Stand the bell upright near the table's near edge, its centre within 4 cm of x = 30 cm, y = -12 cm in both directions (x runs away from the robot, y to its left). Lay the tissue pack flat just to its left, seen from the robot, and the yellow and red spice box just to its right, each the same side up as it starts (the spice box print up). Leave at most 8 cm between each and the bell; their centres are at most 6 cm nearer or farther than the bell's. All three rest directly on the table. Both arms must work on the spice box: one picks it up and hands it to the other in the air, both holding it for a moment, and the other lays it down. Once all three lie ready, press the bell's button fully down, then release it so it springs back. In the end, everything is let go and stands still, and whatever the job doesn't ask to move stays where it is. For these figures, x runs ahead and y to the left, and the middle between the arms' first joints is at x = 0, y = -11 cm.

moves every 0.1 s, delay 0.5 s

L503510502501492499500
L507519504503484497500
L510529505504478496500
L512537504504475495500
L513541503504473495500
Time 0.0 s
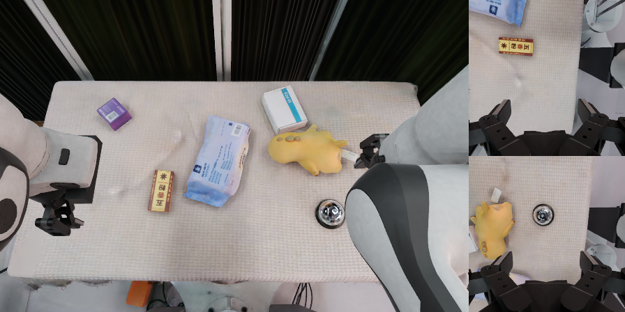C568 R561636286501600501503501400085e561552167 L435638284500600498499498400085e435551168

L513541503503473495500
L512541503503472495500
L512540504503472495500
L511540505503472495500
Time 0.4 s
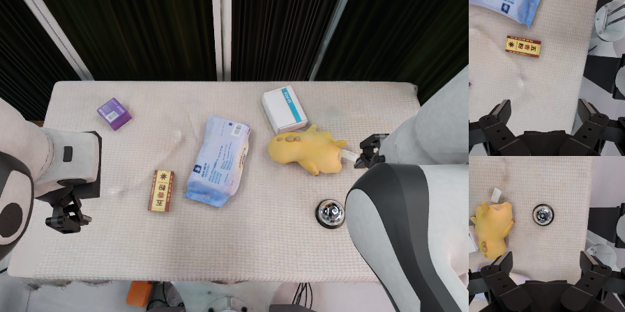C568 R561636286501600501503501400085e561552167 L436643287503600503516502401085e436551168

L511540504503473495500
L511540504503473495500
L511540504503473495500
L511540504503472495500
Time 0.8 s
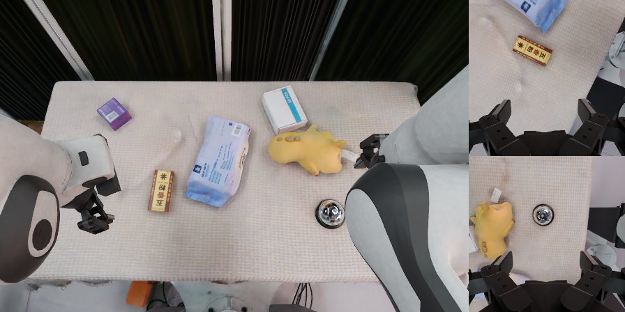C568 R561636286501600501503501400085e561552167 L440653288506599509542506410085e438550170

L511541504503472495500
L511541503503472495500
L511541503503473495500
L513541503503473494500
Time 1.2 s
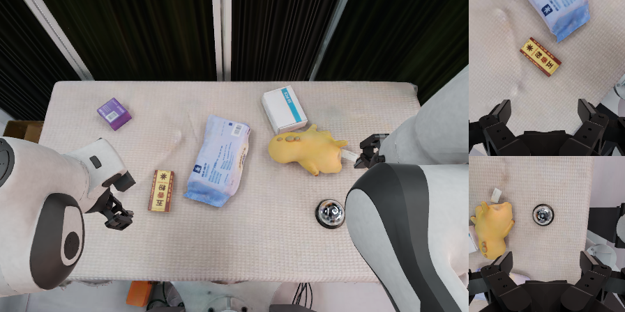C568 R561636286501600501503501400085e561552167 L443662291508598517565508424085e439548175

L514541503503473494500
L514540502502475494500
L513537501501478495500
L512533500500481496500
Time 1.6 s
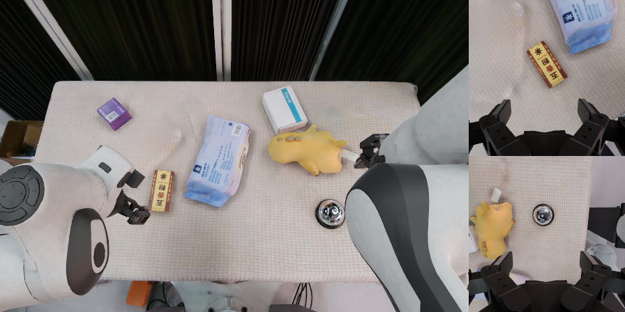C568 R561636286501600501503501400085e561552167 L446672293507597525584508446085e441546184

L509525499500487498500
L508520500500489498500
L508517502500490498500
L508515503500490497500
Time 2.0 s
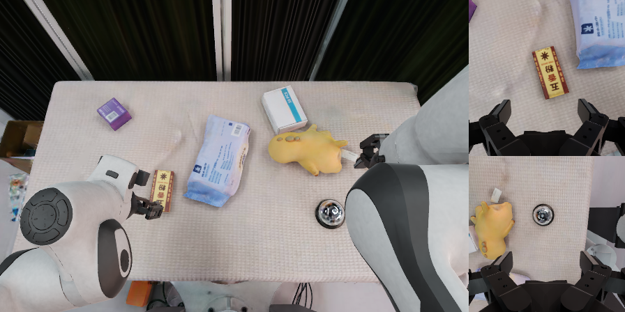C568 R561636286501600501503501400085e561552167 L449681295506595531595505469085e441544197

L507516503500490497500
L506516503500490498500
L506517503500490498500
L505516502500491499500
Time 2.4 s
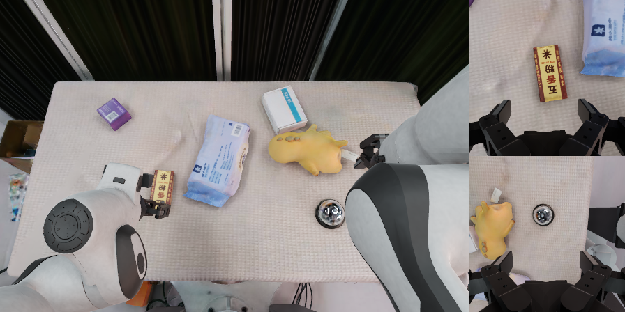C568 R561636286501600501503501400085e561552167 L450686294504594533598503480085e441544207

L503513502500494499500
L502510502500497500500
L500508500
L500507499
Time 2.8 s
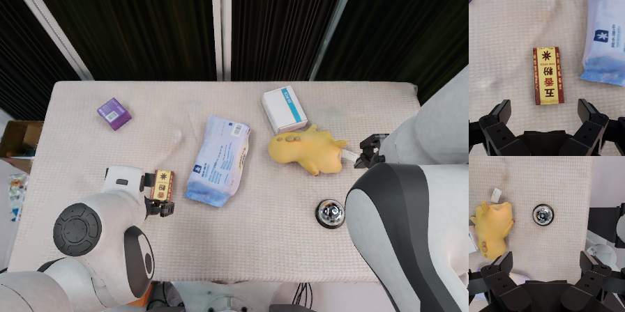C568 R561636286501600501503501400085e561552167 L452688295503594534599501488085e441544213

L501506498
L501506498
L501506498
L502507498
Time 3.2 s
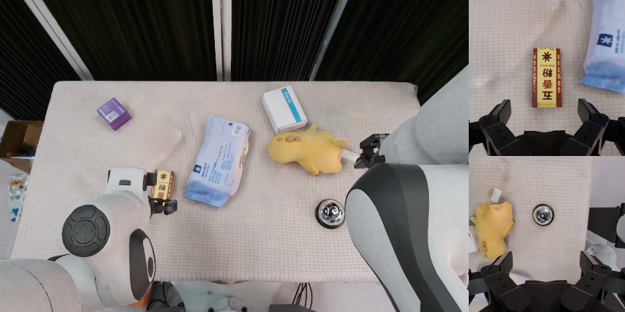C568 R561636286501600501503501400085e561552167 L452690296502594535600500493085e441545216

L502507498
L502507498
L501507498
L501507498
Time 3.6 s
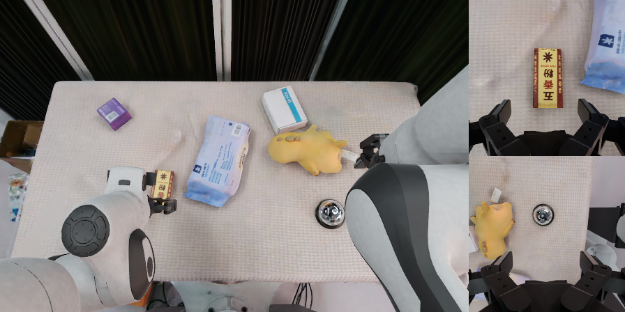C568 R561636286501600501503501400085e561552167 L452690296503594535600500493085e441545217

L500506498
L500505498
L501504498
L501504499
L501504499
L501504499
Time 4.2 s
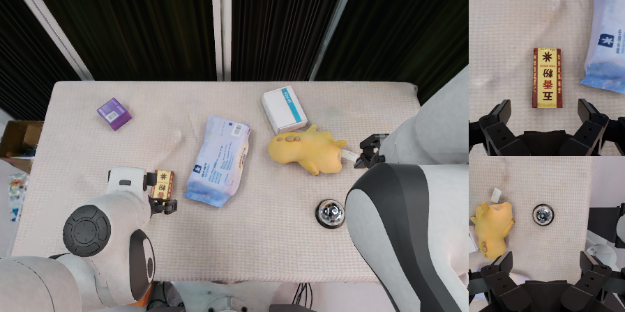C568 R561636286501600501503501400085e561552167 L452691296502594535600500493085e441545217

L501504499
L501504499
L501504499
L500503499
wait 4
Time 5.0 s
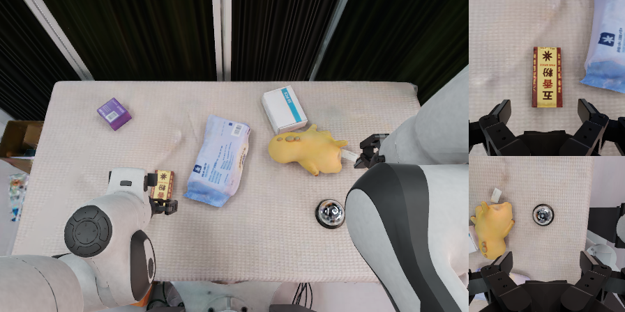C568 R561636286501600501503501400085e561552167 L452691295502594535600500493085e442545218

L502512502500501500500
L503523503500502500500
L501528501
L497532501
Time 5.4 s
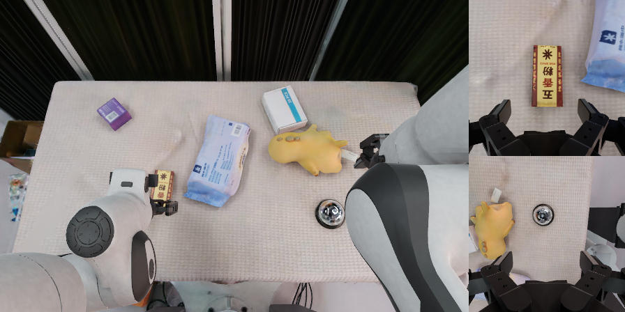C568 R561636286501600501503501400085e561552167 L452692295502594535600501493085e442545219

L496529503
L497524507
L498515509
L499512509
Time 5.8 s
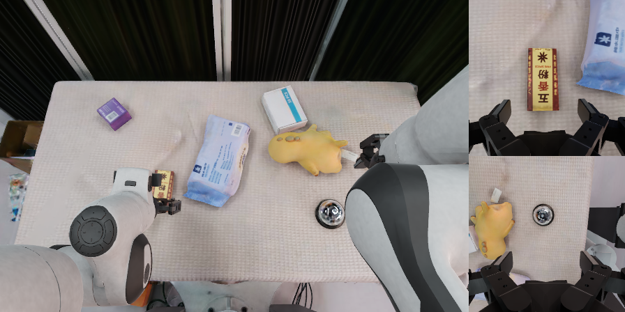C568 R561636286501600501503501400085e561552167 L454695296504593536600500491085e443547224

L500509509
L500509508
L500509508
L500510508
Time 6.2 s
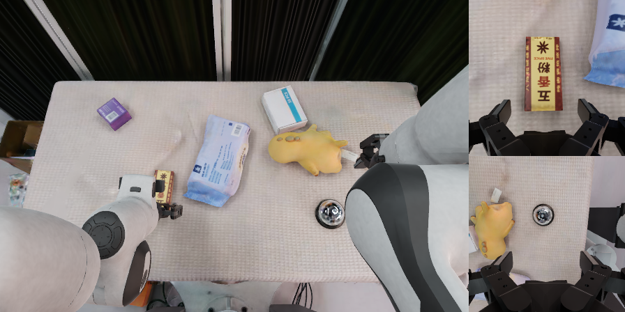C568 R561636286501600501503501400085e561552167 L454702296502594534600501491085e446551235

L500510508
L501507507
L501505506
L501502505
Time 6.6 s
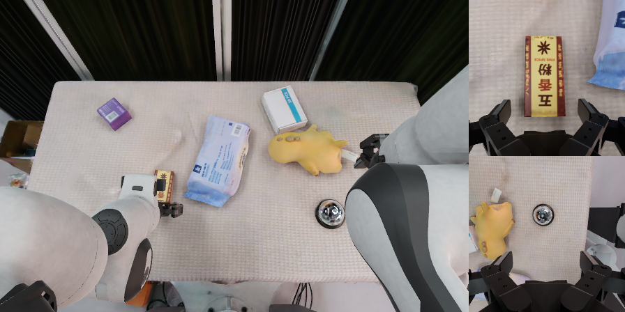C568 R561636286501600501503501400085e561552167 L453705297502594535600501491085e447553240

L501501504
L501500504
L501500504
L501500504
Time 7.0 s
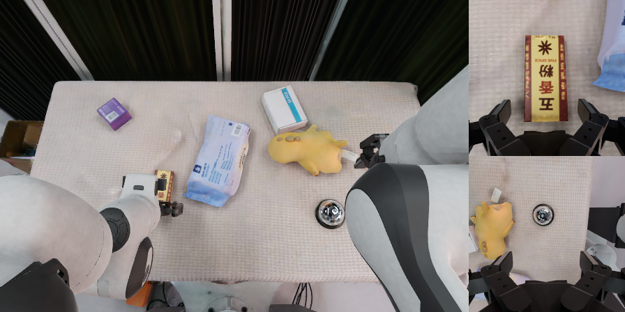C568 R561636286501600501503501400085e561552167 L453707298502594534600501491085e448555243

L501500504
L501500504
L500500503
L500500502
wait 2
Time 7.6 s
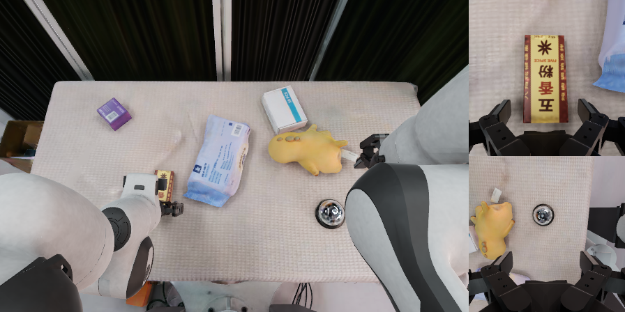C568 R561636286501600501503501400085e561552167 L454707298502594534600501491085e448555243

hold
L500500500500501500460
L500500500500501500460
L499500500500501500460
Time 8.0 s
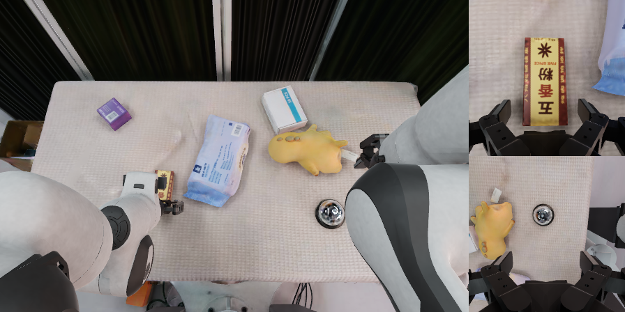C568 R561636286501600501503501400085e561552167 L454707299502594535600500492085e447555244

L499500500500501500460
L499500500500500500460
L499500500499500500460
L499500500499500500460
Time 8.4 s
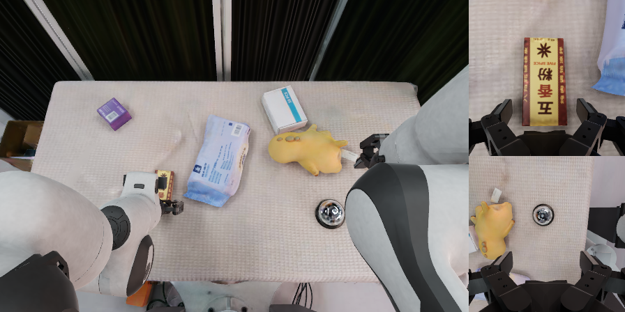C568 R561636286501600501503501400085e561552167 L454707299503594535600500491067e447555244

hold
hold
hold
hold
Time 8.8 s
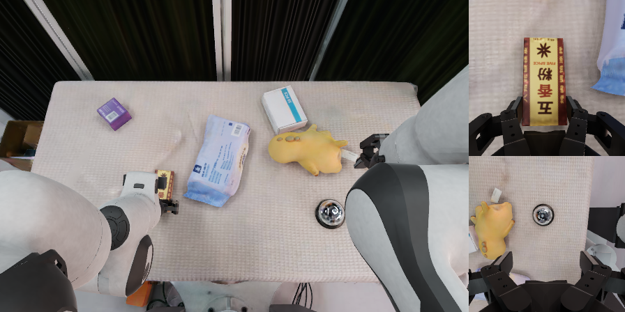C568 R561636286501600501503501400085e561552167 L454707299503594535600500491052e446555244

L500485499
L500470499
L500455499
L499454499
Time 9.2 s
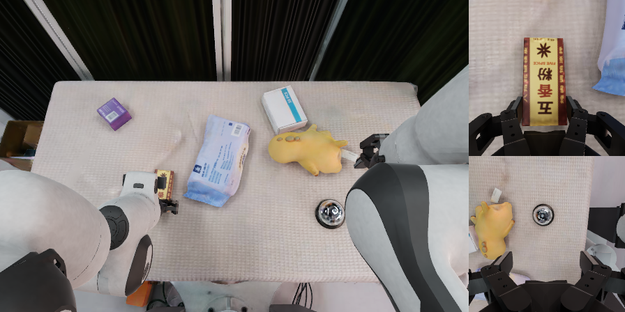C568 R561636286501600501503501400085e561552167 L454707299503594535600500491052e446555243

L501447497
L502450492502501499490
L503458487501501500490
L505456486
L503457488500506500490
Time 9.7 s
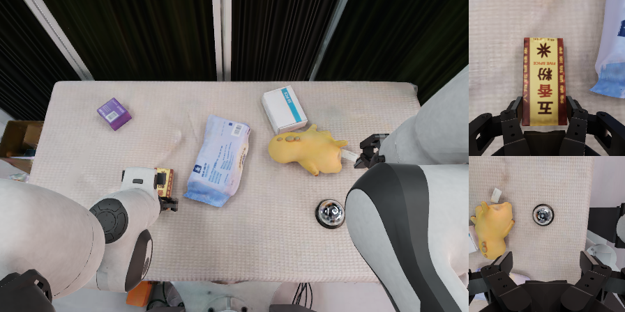C568 R561636286501600501503501400085e561552167 L454702301503594533600500491052e445551236

L498456491500510502490e506492421
L498459493501517503490
L505465494502522502490
L513474495502525501490
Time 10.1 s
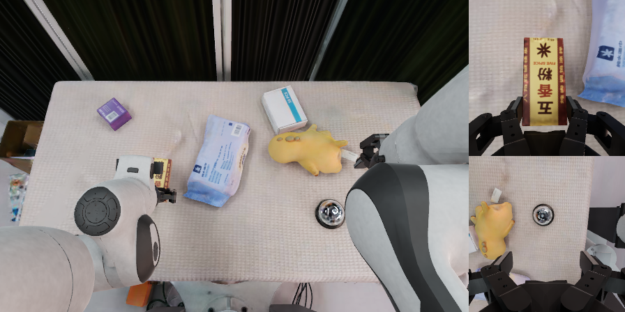C568 R561636286501600501503501400085e561552167 L457691302504594534600499490052e443546220

L520481496501525499490
L524486498501526498490
L526488499501526498490
L526490499501526497490
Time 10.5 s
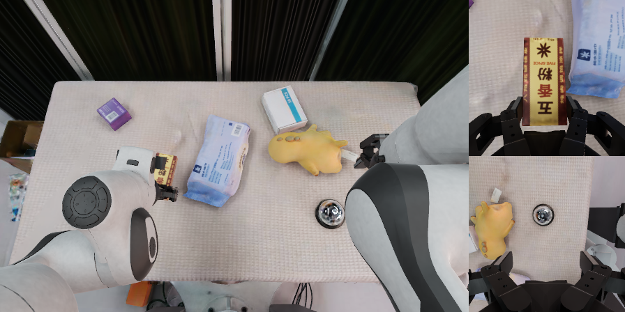C568 R561636286501600501503501400085e561552167 L458681302507594532597501476052e443544208

L526492500500526497490
L526494500500526497490
L527496501500526497490
R488508504500500503500 L526499502500524497490
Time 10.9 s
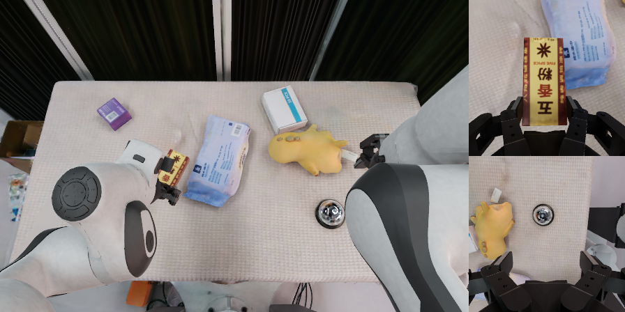C568 R561636286501600501503501400085e561552167 L463677302514594530587502451052e441544203

R475516509500500506500 L524503502499521498490
R464523513500501509500 L523505503499519498490
R456530516499501510500 L521506502499518498490
R454534517498501510500 L521507502499518497490
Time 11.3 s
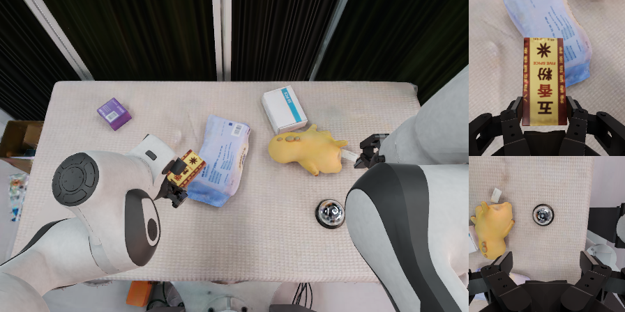C568 R561636286501600501503501400085e562552167 L469675303522594525571502429052e439543204

R454535518497502510500 L520506502499518497490
R455535518497502510500 L519506502499518497490
R455535518497503510500 L519506502499518497490
R456534518498503510500 L519506502499518497490
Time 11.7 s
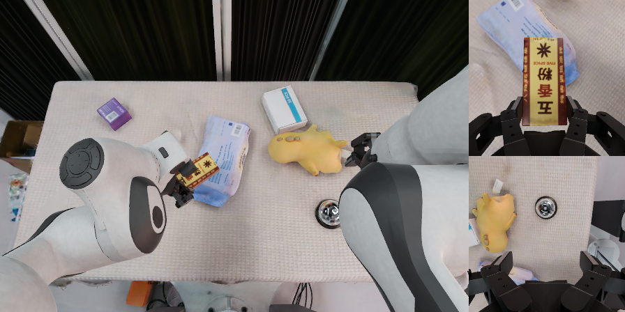C568 R554639289495600502504502400085e562551170 L474675304526595520554503416052e439544207

R455533517498502510500 L519507502499518497490
R455532517498502510500 L519508502499518497490
R456532517498501510500 L519508502500518497490
R456532519498501511500 L519508502500518497490
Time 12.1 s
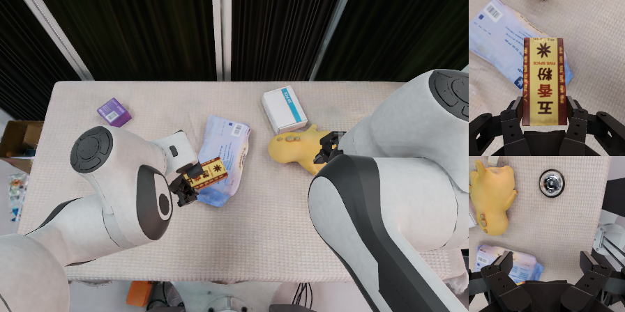C568 R541647293485599501503502400085e564547179 L478677304529595514538502407052e440544212

R457532520498500511500 L520508502499517497490
R457531522498500510500 L520508502499517497490
R459534521498500509500 L516506501499512497490
R460536521499500509500 L512503501500508497490
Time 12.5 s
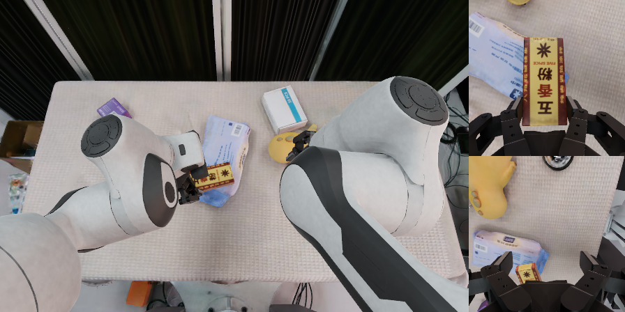C568 R529655297475597501501501400085e563545190 L482680305531595507520501402052e442545216

R466534519499500507500 L508501500500504497490
R473535515499500504500 L507499498500502497490
R480533512 L506497498500502497490
R483530509 L506497498500501497490
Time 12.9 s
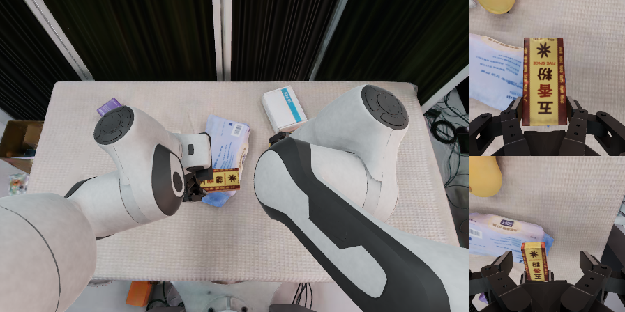C568 R517663301465594500500500400085e561544201 L486682306532595502504501400052e443546221

R486527508 L506497498
R489520507 L506497497
R490517506 L506497497
R491515506 L506497497
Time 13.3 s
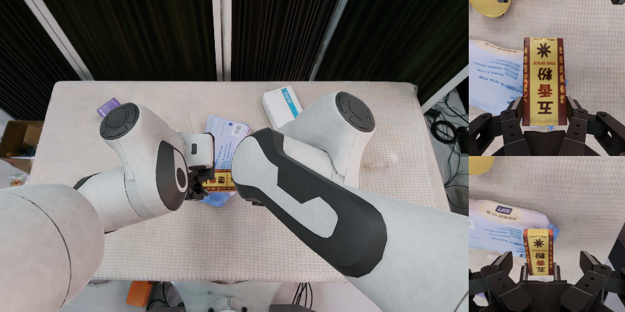C568 R508671304460592499501500400085e557544212 L486683306532595501501501400052e444546223

R491515505 L506497497
R491516505 L506497497
R490516505 L506497498
R490517505 L505497498
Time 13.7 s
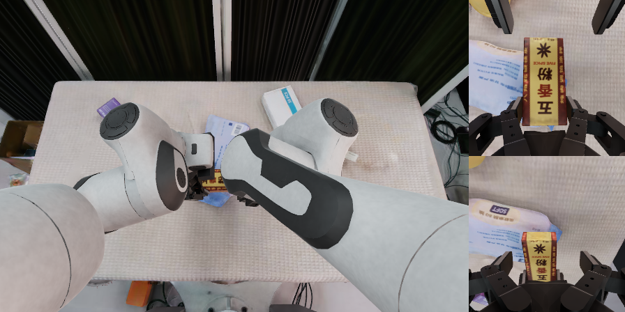C568 R506677304460592499501499400085e555545218 L486683306532595501501501400052e444546223

R491515505 L503497499
R493512505 L501498500
R494510506 L501498500
R495508506 L501498500
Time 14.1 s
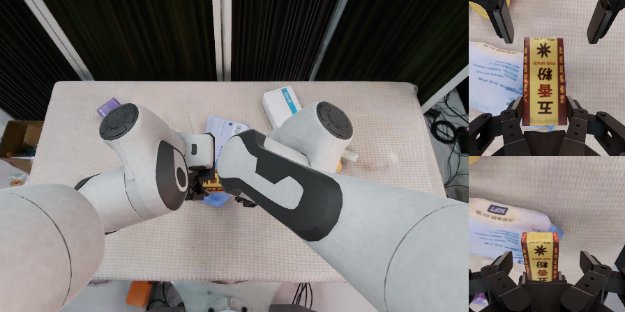C568 R505679304460592499500499400085e553545220 L487683306533594501501500400052e444546223

R495507505 L501498499
R496507505 L501498499
R496507504 L501498499
R496507504 L501498499
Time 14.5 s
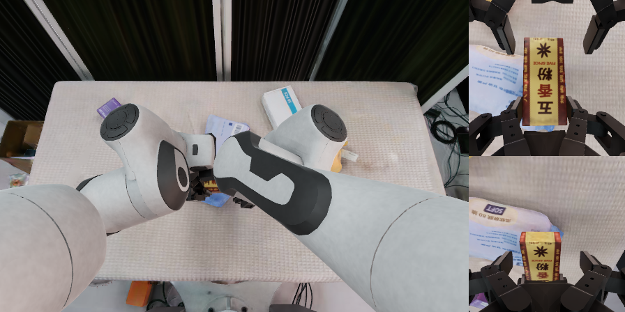C568 R504681304460592499501499400085e552546222 L487683306534594501500500400052e444546223

R496507504 L501498499
R496507504 L501498499
R496507504 L500498500
R496507504
R497506503
R498503503
R498501502
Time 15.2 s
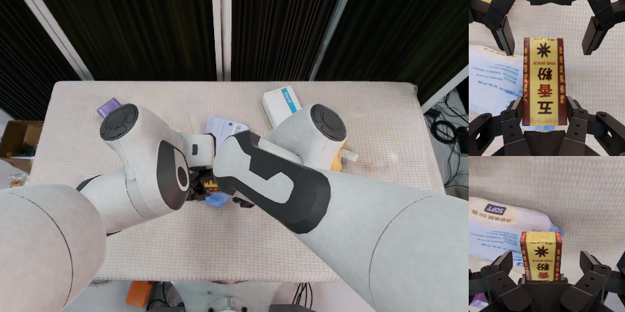C568 R504681305460592499500499400085e552546222 L488683306534594500500500400052e444546223

hold
hold
hold
hold
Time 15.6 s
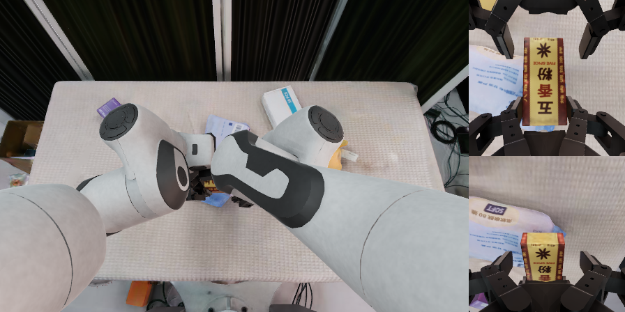C568 R503683305460592499500499400085e551547224 L488683306534594501500500400052e444546223

R500499500500500501460
R500500500500500501460
R500500500500500500460
R501500500500500500460
R500500499500500500460
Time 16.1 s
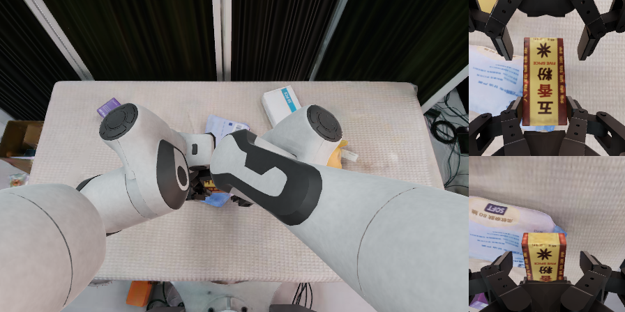C568 R503683306460592499500499400085e551547224 L488683306534594501500500400052e444546223

R501501498499500500460
R501501498499500500460
R501501498499500500460
hold
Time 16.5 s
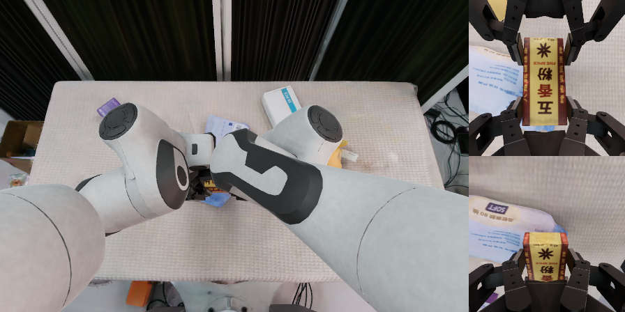C568 R502683306459591500500500400050e551547224 L488682306535594500500500400052e444546223

hold
hold
hold
hold
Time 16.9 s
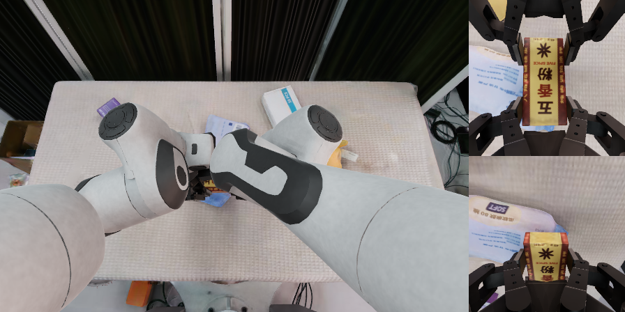C568 R502683306459591500500500400050e551547224 L488683306535594500500500400052e444546223

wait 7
L500500500500500500533
L500499500500500500533
L500499500500500500533
L500500500500500500524
R501497503 L500502499500500501512
R500495504 L499504498
R500494504 L499505497
R499494503 L499506497
